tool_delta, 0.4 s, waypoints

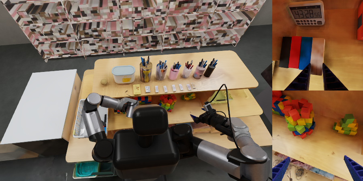R 420 948 462, -37 59 72, 89 0 46, 103. L -118 1077 563, -28 83 49, 96 21 20, 24. Camera 1151, -2 82 57, 100 2 0

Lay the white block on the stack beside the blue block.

L497497505500499502513
